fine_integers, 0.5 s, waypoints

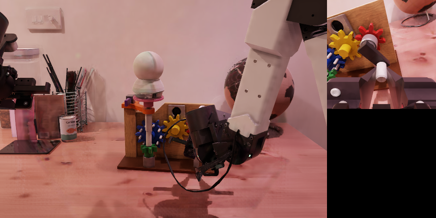R 363 -103 79, 95 -2 -33, -11 -96 -27, 18. L 240 280 215, 82 0 -57, 0 100 0, 30. Camera -338 -16 350, 97 1 -23, 2 -100 0
36334,-10346,7899,-24075,3745,-17196,1756,24010,28032,21503,31,21800,48,2980

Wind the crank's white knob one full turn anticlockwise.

36182,-12251,9941,-24118,3750,-17280,3,24009,28034,21484,25,21819,50,2970
